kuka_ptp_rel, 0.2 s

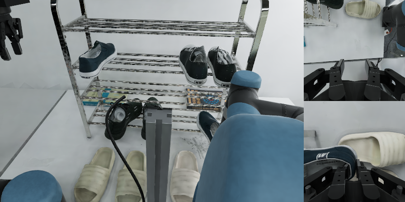R joints -194 -119 144 -116 -90 75, 275 -229 139, 0 0 -100, -100 -1 0, 8. L joints -174 -111 90 -68 -90 -262, 293 464 472, -3 -1 -100, -100 2 3, 42. Camera -244 -20 693, 82 9 -57, 10 -99 0

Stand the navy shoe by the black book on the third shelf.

R: PTP_REL {A1 0.04, A2 -0.99, A3 -1.54, A4 2.52, A5 0.00, A6 0.04}
R: GRIP(0.3)
L: GRIP(42.1)
